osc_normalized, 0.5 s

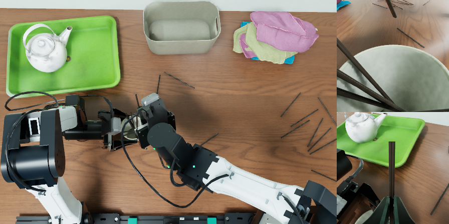R 294 86 185, 76 50 -40, 50 -86 -11, 3. L 274 118 63, 6 -97 -23, -100 -6 0, 66. Camera 44 39 904, 33 -3 -94, -1 -100 3

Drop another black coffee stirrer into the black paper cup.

[-0.030, 0.135, -0.278, -0.023, -0.096, 0.109, 1.00, 0.000, 0.000, 0.000, 0.000, 0.000, 0.000, -0.44]
